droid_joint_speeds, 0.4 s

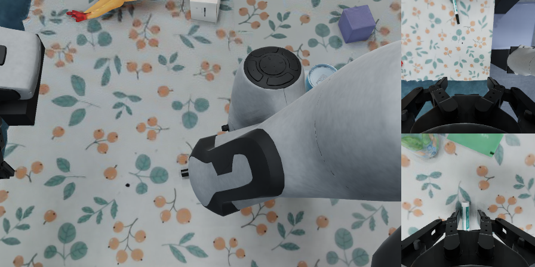R joints 40 12 -13 -151 11 163 51, 385 -69 30, 0 1 -100, -98 -19 0, 38. L joints 1 -41 0 -155 0 112 46, 322 255 295, -1 -1 -100, -100 0 1, 85. Camera 82 17 860, 40 0 -92, -1 -100 0

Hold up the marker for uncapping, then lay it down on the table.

[0.00, 0.00, 0.00, 0.00, 0.00, 0.00, 0.00, 0.55, 0.00, 0.00, 0.00, 0.00, 0.00, 0.00, 0.00, 0.00]
